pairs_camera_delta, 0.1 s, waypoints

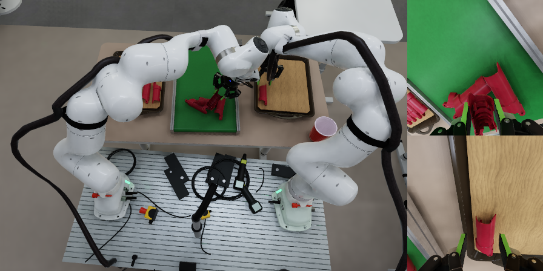R 297 -261 1245, -6 70 71, 100 9 -1, 53. L 72 -187 1151, -37 38 85, 76 65 5, 37. Camera 1085, 1 -42 -91

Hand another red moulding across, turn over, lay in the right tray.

R: position x=-36 y=-19 z=-43 rotation rx=+0.3 ry=-19.4 rz=+3.0 grip=+4 | L: position x=-11 y=-37 z=-34 rotation rx=-4.6 ry=+17.0 rz=-8.0 grip=-37
